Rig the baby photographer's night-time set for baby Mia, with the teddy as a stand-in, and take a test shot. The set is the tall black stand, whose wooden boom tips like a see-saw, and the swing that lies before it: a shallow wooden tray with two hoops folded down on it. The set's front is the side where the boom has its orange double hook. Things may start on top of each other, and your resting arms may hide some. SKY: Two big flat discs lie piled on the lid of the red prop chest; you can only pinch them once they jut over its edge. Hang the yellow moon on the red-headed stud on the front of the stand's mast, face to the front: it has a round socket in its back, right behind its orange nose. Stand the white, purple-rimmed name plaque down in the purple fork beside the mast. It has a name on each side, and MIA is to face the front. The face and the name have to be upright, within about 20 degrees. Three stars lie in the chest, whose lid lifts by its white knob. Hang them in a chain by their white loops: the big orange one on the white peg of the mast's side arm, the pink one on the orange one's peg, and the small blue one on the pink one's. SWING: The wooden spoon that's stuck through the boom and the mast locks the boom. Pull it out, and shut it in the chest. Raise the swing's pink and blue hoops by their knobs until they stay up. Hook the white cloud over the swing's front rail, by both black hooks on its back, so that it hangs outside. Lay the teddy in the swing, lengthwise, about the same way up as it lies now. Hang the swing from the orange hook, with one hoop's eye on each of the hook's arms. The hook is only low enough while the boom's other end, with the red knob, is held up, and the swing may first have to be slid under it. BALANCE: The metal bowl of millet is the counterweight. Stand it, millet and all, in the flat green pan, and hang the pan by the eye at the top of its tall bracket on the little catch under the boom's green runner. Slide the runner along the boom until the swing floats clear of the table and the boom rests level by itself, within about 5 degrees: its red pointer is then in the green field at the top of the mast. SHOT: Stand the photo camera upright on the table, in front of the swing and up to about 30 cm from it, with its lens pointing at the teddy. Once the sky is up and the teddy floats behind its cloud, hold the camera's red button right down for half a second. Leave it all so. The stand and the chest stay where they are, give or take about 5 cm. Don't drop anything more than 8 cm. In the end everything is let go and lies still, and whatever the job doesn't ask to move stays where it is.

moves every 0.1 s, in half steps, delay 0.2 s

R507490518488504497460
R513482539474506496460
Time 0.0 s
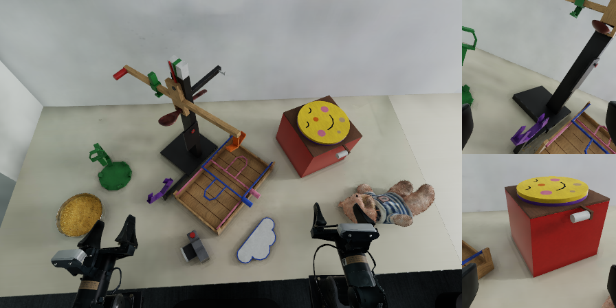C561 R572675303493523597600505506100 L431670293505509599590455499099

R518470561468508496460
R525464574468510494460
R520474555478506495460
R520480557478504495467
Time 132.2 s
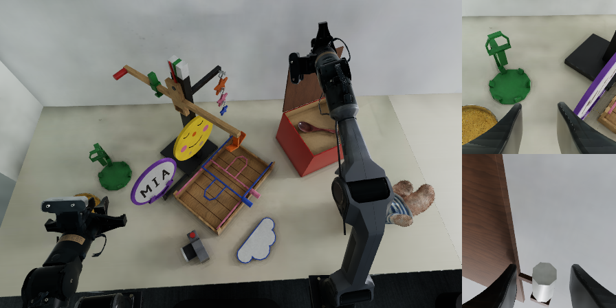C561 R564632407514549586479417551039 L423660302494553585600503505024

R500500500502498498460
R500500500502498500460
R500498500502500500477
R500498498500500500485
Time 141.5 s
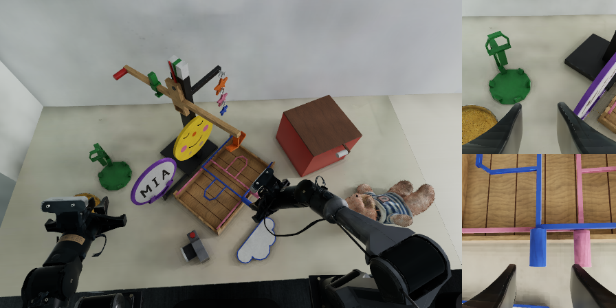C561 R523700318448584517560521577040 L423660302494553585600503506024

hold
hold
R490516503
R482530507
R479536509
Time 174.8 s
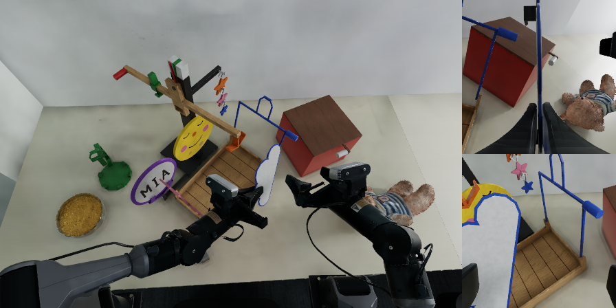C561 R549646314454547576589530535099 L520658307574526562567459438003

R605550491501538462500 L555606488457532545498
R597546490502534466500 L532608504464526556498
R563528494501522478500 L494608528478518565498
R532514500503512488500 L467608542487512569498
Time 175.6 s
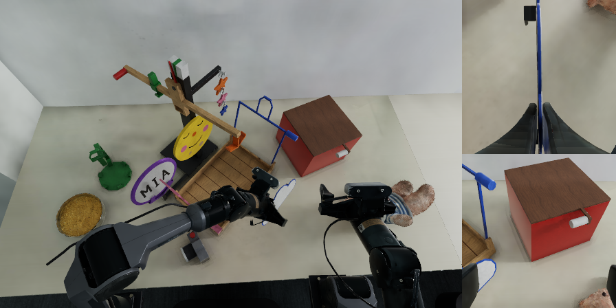C561 R572656310494554584600501507099 L529691309552582525570475433003

R500504502 L438552534506494534498
L444546530504494528498
L461528519503496518498
L475516510499496510498
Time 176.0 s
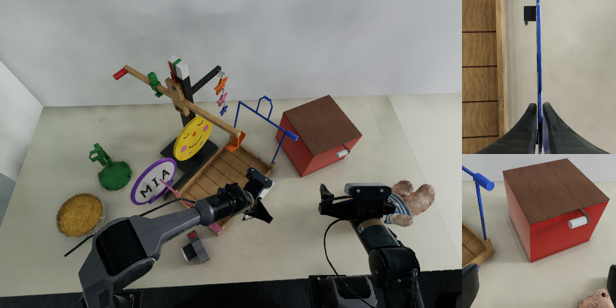C561 R572656310495553584600501506099 L518702315530591528574496433003

L484508503498496506498
L488504499498496504498
L488504499496496504498
L488504499496496504498
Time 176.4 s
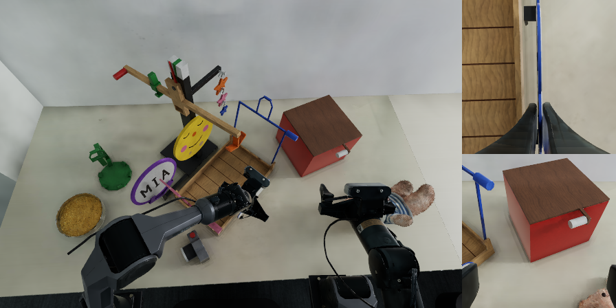C561 R572656310495553584600501506099 L516704317526592530574501433003

L492504499
L496502500
hold
hold
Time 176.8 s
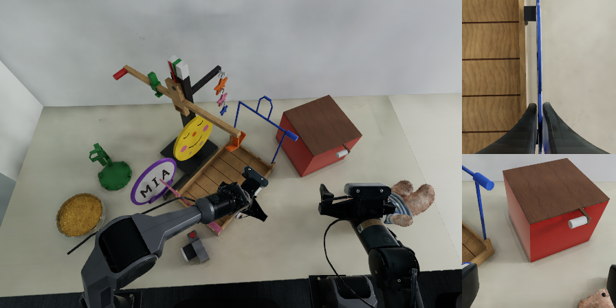C561 R572656310495553584600501506099 L514705317524592529575501434003

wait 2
L498502504
L491506507502500502498
L487508511
L485508513
L489506509
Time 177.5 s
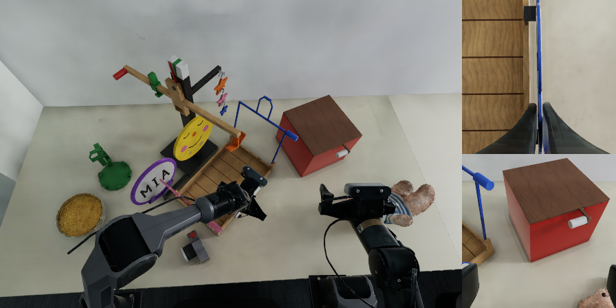C561 R572656310495553584600501506099 L514705317523593529576501435003

L494504506
L498504502
hold
L500510502
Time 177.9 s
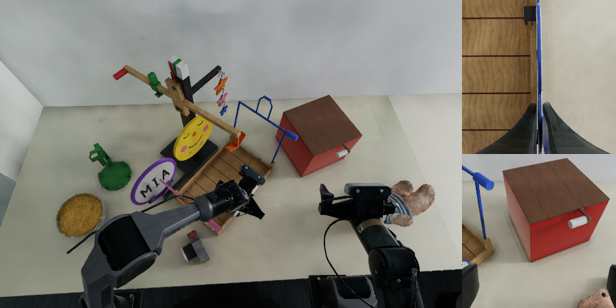C561 R572656310495553584600501506099 L512705318523593529576502435003

L500516502
L500514502
L500514502
L500516502
L500514502
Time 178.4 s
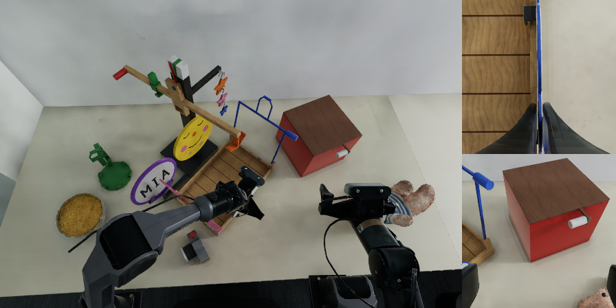C561 R572656310495553584600501506099 L512707318523593529576502435003

L500516502
L500516502
L502514502
L502510502
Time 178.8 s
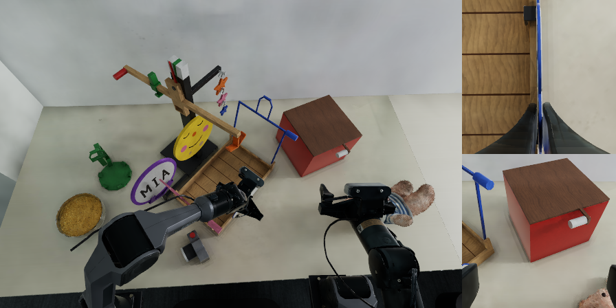C561 R572656310495553584600501506099 L512710318523593529576502435003

L502504502
hold
hold
R528514496490510497486 L500502502502500500520
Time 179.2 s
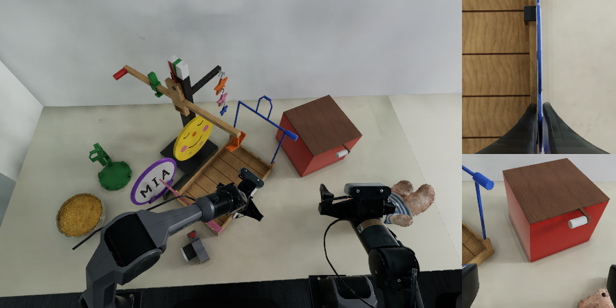C561 R572656310495553584600501506099 L512711318523593529576502435003

R559528490482520495486 L500502502502500500520
R583542484472526492494 L500502500500500500513
R590548480468526494500
R590548476470524498500 L493472489
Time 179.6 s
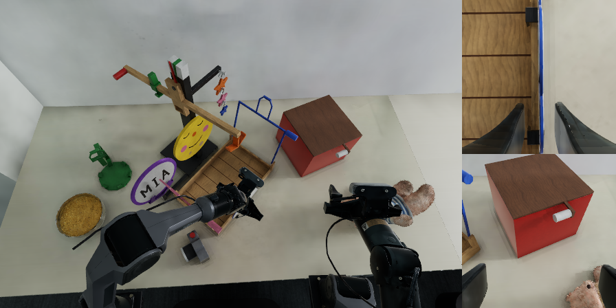C561 R578659309503557582600498498086 L512711319523593530576502435021

R590544474472522500500 L487444481
R590542472478518503500 L490416471502510500500
R592540470480516505500 L499398462504520498500
R590540466486512505500 L509396453506528498500
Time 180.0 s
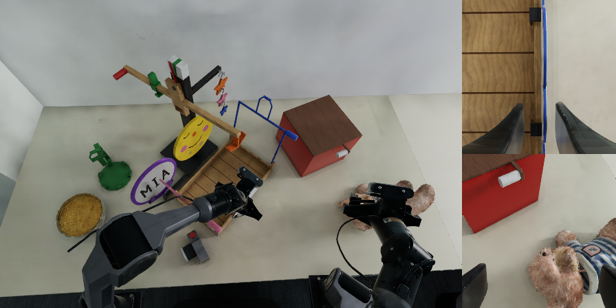C561 R594667305518570569598494482086 L511707318523593530576503435021

R589540464491510507500 L515396451506534498500
R582542465497506510500 L511388451506534494500
R574548467501504512500 L507376450509536491500
R564554472507500515500 L491368453511530487500
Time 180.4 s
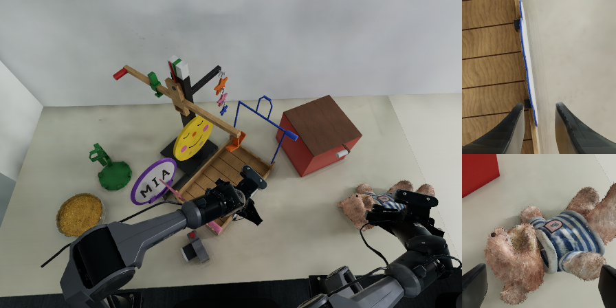C561 R610673299523576560596494472086 L511692312528591530566505425021

R556558478511498517500 L479364455511526485500
R531540490509496513500 L460368461511518481500
R510518499508496507500 L448372464511512479500
R498504504506498504500 L434382472511504479500
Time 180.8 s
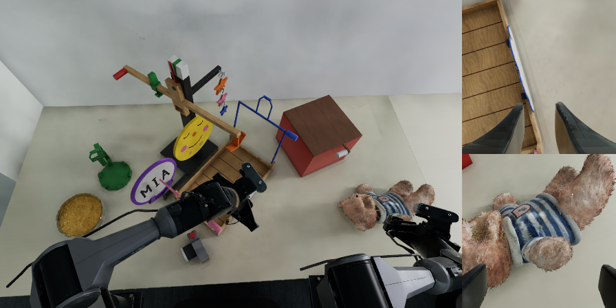C561 R623683294519577561595500470086 L508672306539587531554506416021

R494502506506498504500 L421394479511496479500
R492502505504498506500 L411406482509490479500
R492502505504498506500 L409414484509488479500
R494500506504498504500 L407428488509484481500
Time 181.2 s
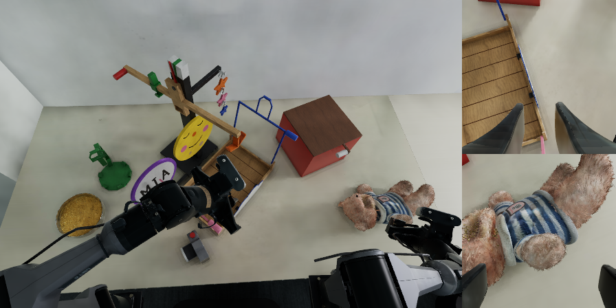C561 R624684293518577562596501470086 L498652303550578537554505416021

R498500504 L407440488509480483500
L402456489509476485500
L400468491509472485500
L396484495507468486500
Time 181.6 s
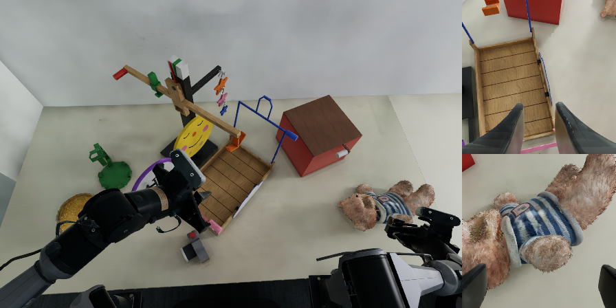C561 R623684294516576563596503471086 L482640302554569548563505423021

L398494497507464486500
L400504497509462487500
L402512499509460487500
L404522502509458491500
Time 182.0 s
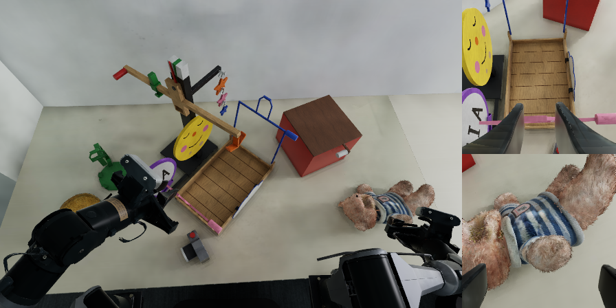C561 R623684294516576563596504471086 L465639301547564561577504437021

L406530502509458493500
L404540504509454493500
L399548505508450495500
L398554503510448497500
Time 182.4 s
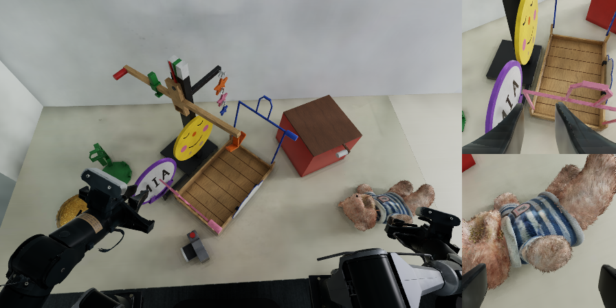C561 R623684294516576563596503471086 L448644302532559574591503458021

L396558501510446497500
L402554501510450497500
L408550502510452499500
L444526500508472501500
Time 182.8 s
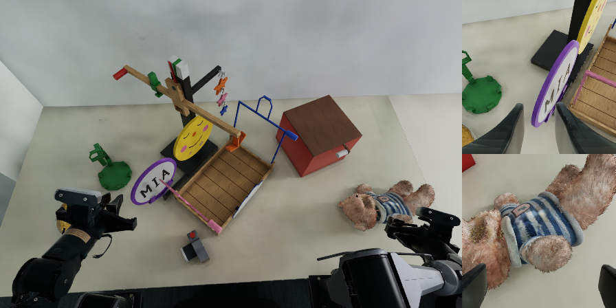C561 R623684294516576563596503471086 L431655302508556583599503489021

L478506503506488498500
L496492502506498498500
L500490502
L502492500
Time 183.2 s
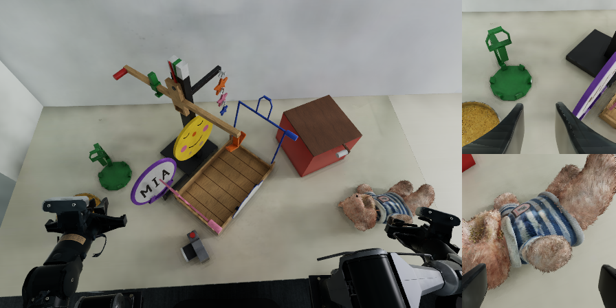C561 R623684294516576563596503471086 L422661302493554584600503506021

L504492500
L504494500
L502496500
hold
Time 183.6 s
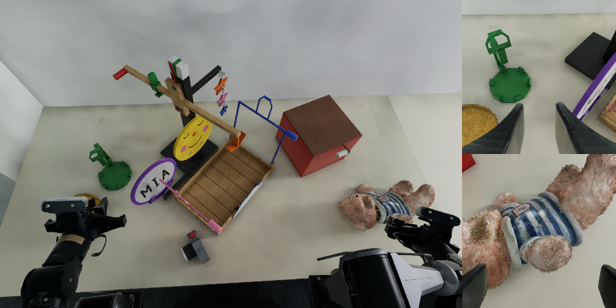C561 R623684294516576563596503471086 L423660302494553584600503505021

hold
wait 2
R509512509500498500500
R521526519500494500500
R524534528500494500500
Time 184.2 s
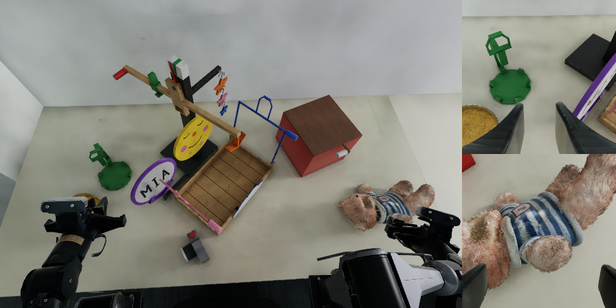C561 R623684294516576563596504472086 L423660302494553585600503506021

R524534528
R520528525
R513518519
R509516517
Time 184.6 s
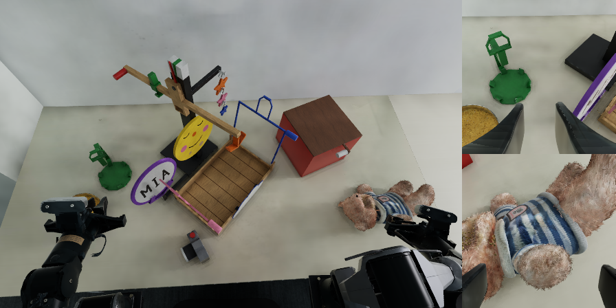C561 R626690297513576564596506474086 L423660302494553585600503505021

R507514515
R507516515
R505514512
R505514512
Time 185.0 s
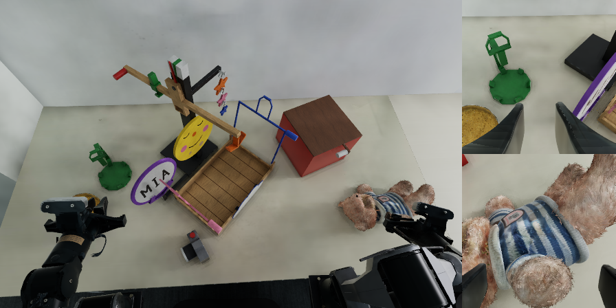C561 R628693300513576564596505474086 L423660302494553585600503505021

R505514512
R503510510
R504506506
R502502502
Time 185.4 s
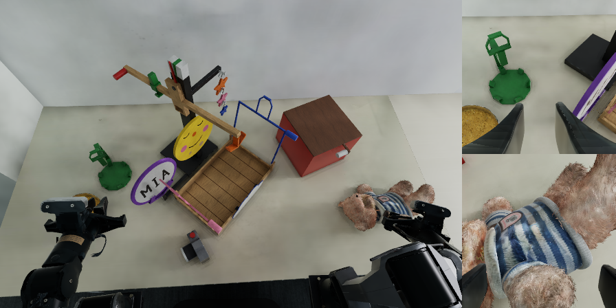C561 R628695302513576564596505474086 L423660302494553585600503505021

hold
hold
R500500502498498498460
R500500502498498498460
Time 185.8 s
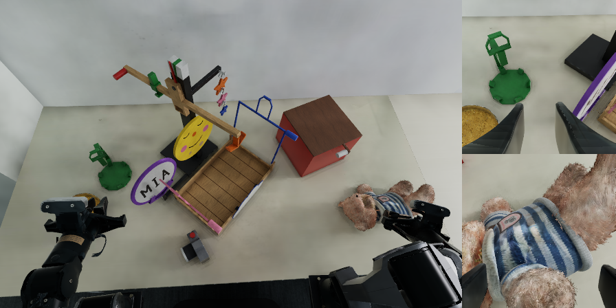C561 R629696302514576564596505473086 L423660302494553585600503505021

R500500500498498498460
R500500500500498498460
R500500500500500498460
R500500500498498498463
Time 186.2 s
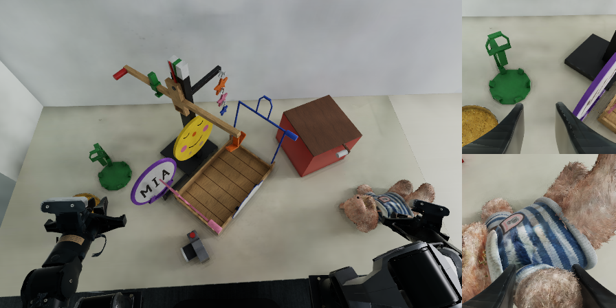C561 R629696303514576564596505474039 L423660302494553585600503505021

R500500498498498498463
R500500498500500498463
hold
hold
hold
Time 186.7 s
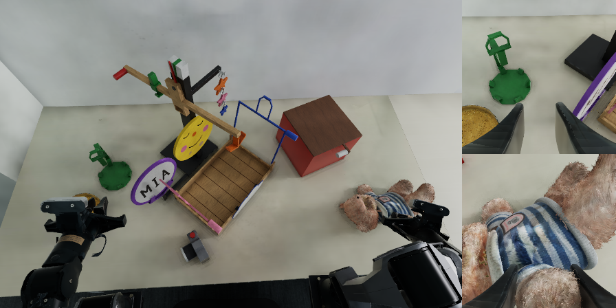C561 R628696303514576564596505474038 L423660302494553585600503505022

hold
R496474500
R492446499
R462432499
R432424503504502504490
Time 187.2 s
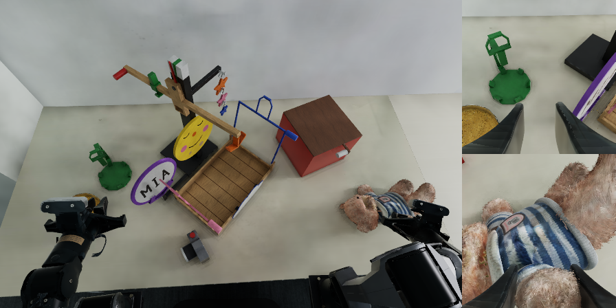C561 R628694302514576563597503475038 L423660302494553585600503505022

R401434505505500508490
R379450504505500510490
R368464497503498510490
R368470491503496510490
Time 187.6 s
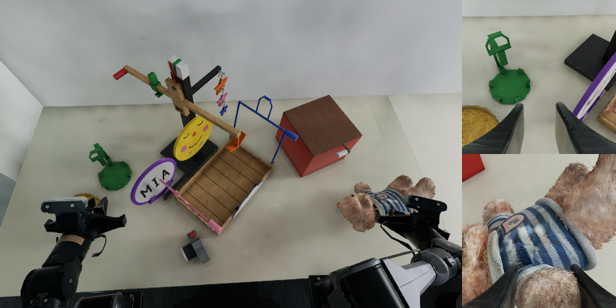C561 R618684302516576563597500476037 L423660302494553585600503505022

R369474483501492510490
R369476479501488510490
R370476471501480508490
R374476466501474508490
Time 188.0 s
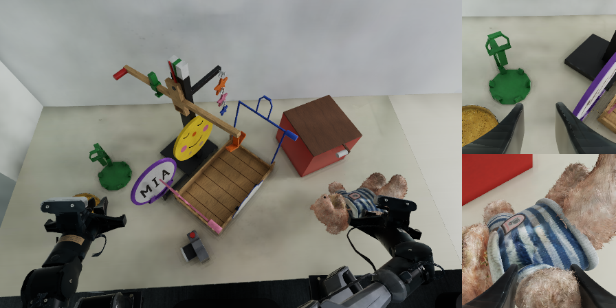C561 R595679300510576564599501484037 L423660302494553585600503505022

R382472466499464508490
R388466468499456508490
R401454479500452506490
R415448488502450506490
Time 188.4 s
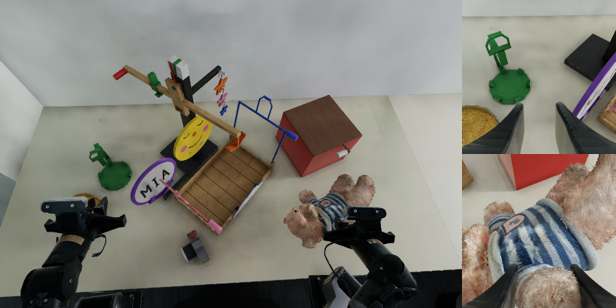C561 R575676294496576565600502504037 L423660302494553585600503505022

R426446501504454504490
R431446509504458504490
R436450522502464504490
R442448534504470504490
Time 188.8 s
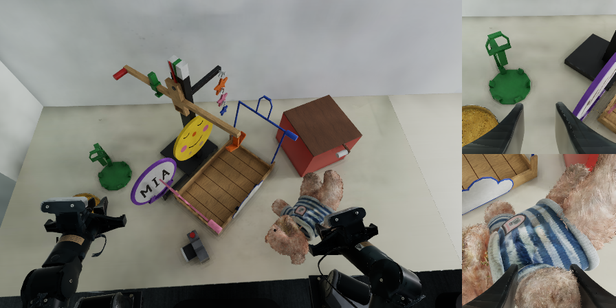C561 R561670292474576559593503537037 L423660302494553585600503505022

R451452545506480504490
R455458549506486506490
R457464547504492506490
R459466547504494506490
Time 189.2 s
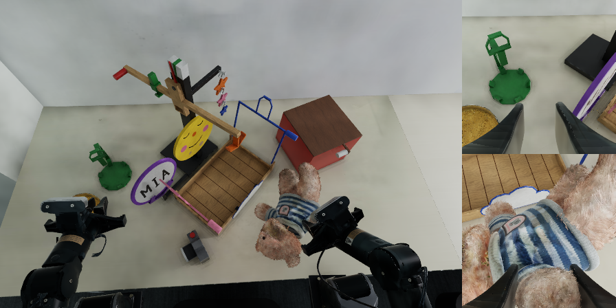C561 R552665295462577551582503557037 L423660302494553585600503505022

R461468549504496506490
R461470549506498506490
R458474551506500506490
R460478551506504506490
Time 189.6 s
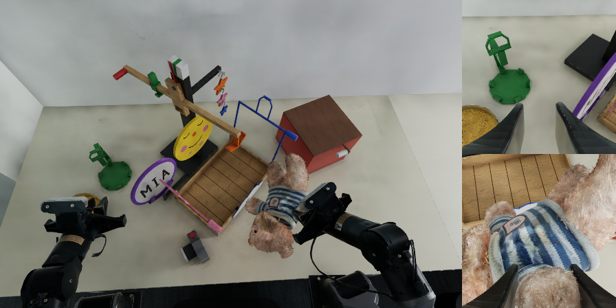C561 R546663301458577547577503563037 L423660302494553585600503505022

R462480554506506506490
R462480554506508506490
R460484553506508506490
R458486553505510508490
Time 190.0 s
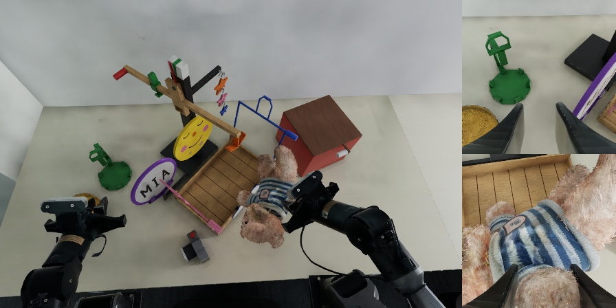C561 R540663308457578547576503565037 L423660302494553585600503505022

R460490551505510508490
R459488549505512508490
R459490549505512508490
R459492549505512508490
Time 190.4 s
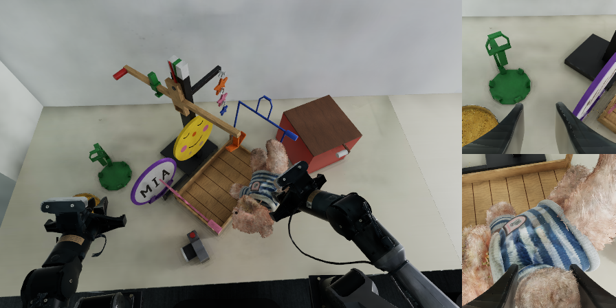C561 R535666314459578547577503564037 L423660302494553585600503505022

R459496547507510509490
R457498543507510509490
R457500541507510511490
R457500541505510510490
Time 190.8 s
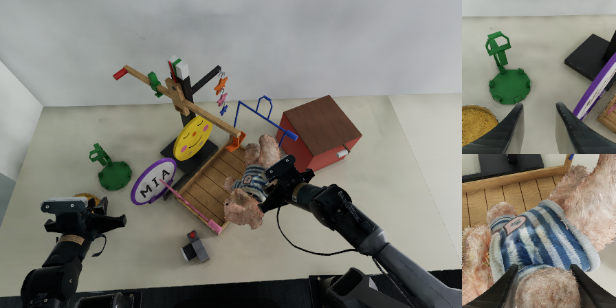C561 R529669320461578549579502561037 L423660302494553585600503505022

R459502537505510510490
R460504533505508510490
R460504529505508510490
R460506527505508508490
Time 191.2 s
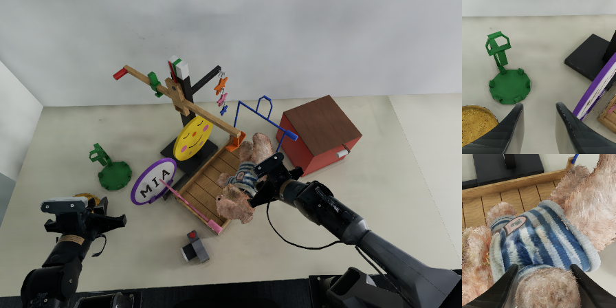C561 R524673324462578550581502559037 L423660302494553585600503505022

R460508527503508508490
R458510529503508510490
R456512529503506510490
R454512531503506510490
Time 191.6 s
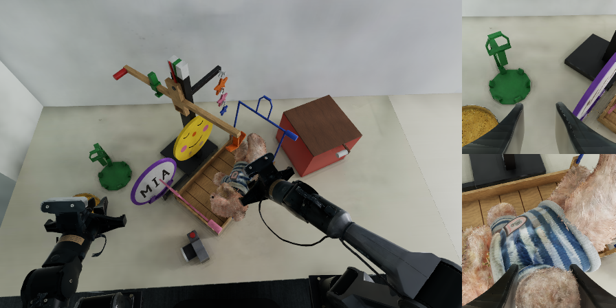C561 R519678326463578551582501557036 L423660302494553585600503505022

R452514531503506510490
R450516531503508510490
R460504523505506510490
R473490518505506510490
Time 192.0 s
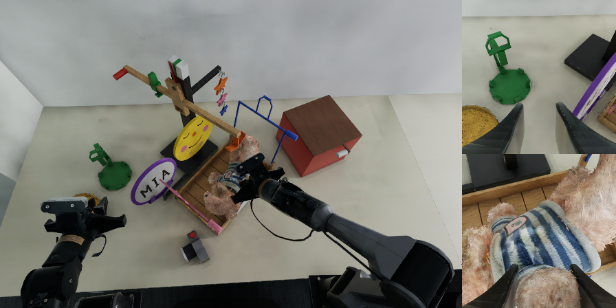C561 R514685329464578551583502556036 L423660302494553585600503505022

R481480515503504510490
R485478513503504510490
R485480511503504508490
R485480511503504508490
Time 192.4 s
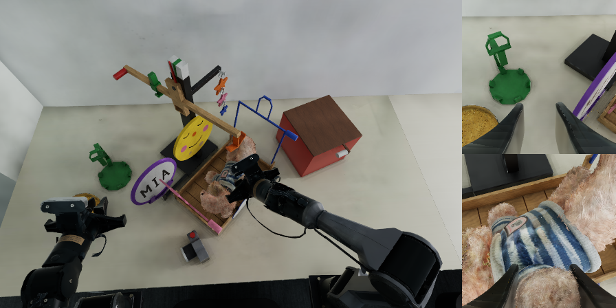C561 R512687330464578552583502555036 L423660302494553585600503505022

R487484509501502508490
R494490506
R496496502
hold
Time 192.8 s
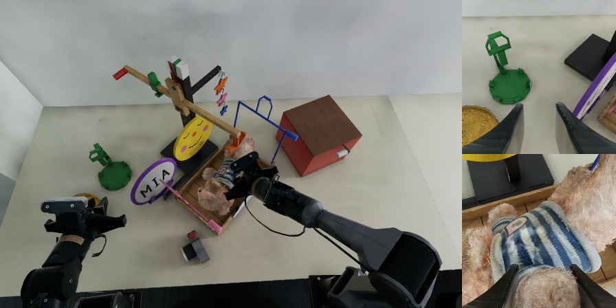C561 R510685332462576553584504554036 L423660302494553585600503505022

hold
hold
R502516500
R502528500
R502534500
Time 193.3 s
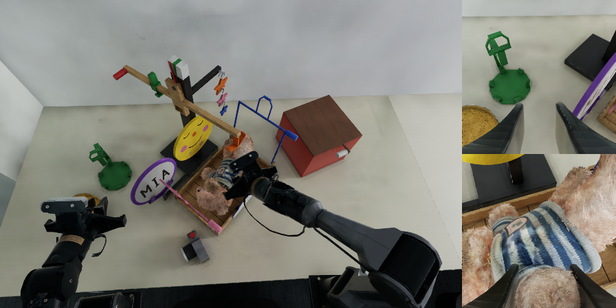C561 R509684332461575553584505555036 L423660302494553585600503505022

R506530498
R506526496
R506524496
R506526496
